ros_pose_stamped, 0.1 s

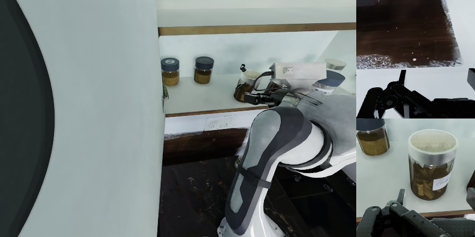R 333 -284 776, 89 3 -45, 3 -100 0, 87. L 352 364 395, 47 -2 -88, -2 100 -3, 88. Camera -86 32 1091, 69 -3 -72, -4 -100 0
right_pose: {position: {x: 0.3335, y: -0.2840, z: 0.7765}, orientation: {x: -0.852, y: -0.014, z: -0.524, w: 0.010}}
right_gripper: {position: 0.0874}
left_pose: {position: {x: 0.3515, y: 0.3645, z: 0.3955}, orientation: {x: -0.012, y: 0.969, z: -0.013, w: 0.245}}
left_gripper: {position: 0.0878}

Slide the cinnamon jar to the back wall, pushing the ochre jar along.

right_pose: {position: {x: 0.3414, y: -0.2838, z: 0.7676}, orientation: {x: -0.856, y: -0.014, z: -0.517, w: 0.010}}
right_gripper: {position: 0.0878}
